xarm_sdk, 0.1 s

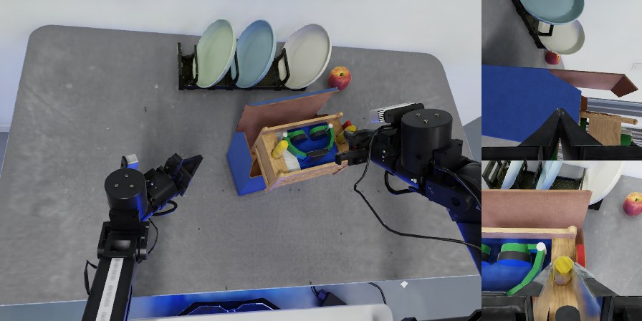R 410 -122 323, 68 18 -71, 25 -97 -1, 17. L 391 171 213, 68 -69 -26, 17 -19 97, 0. Camera 145 206 860, 35 -18 -92, -5 -98 17
right.set_servo_cartesian([409.6, -121.8, 322.6, -179.3, -44.5, 13.9])
right.set_gripper_position(159)
left.set_servo_cartesian([391.3, 170.8, 212.8, 104.9, -0.5, 44.5])
left.set_gripper_position(0)

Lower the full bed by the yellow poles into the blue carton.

right.set_servo_cartesian([441.1, -114.6, 320.7, -180.0, -44.2, 14.9])
right.set_gripper_position(0)
left.set_servo_cartesian([391.4, 170.8, 212.9, 104.9, -0.6, 44.7])
